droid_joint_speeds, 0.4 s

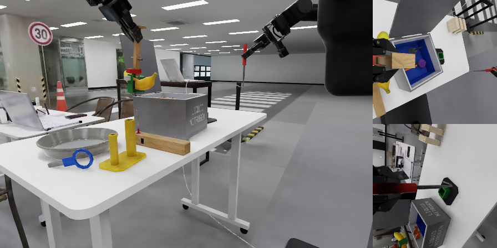R joints -52 -97 41 -137 75 -40 8, 403 -245 320, 62 45 -64, -58 82 1, 18. L joints -87 56 -73 -59 36 -6 -94, 533 325 350, 0 -71 -70, -98 14 -14, 16. Camera -48 826 240, 59 -78 -23, -80 -60 0

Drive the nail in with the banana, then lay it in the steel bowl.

[0.00, 0.00, 0.00, 0.00, 0.00, 0.00, 0.00, 0.96, 0.20, -0.10, 0.00, 0.36, -0.01, -0.42, -0.03, 1.00]
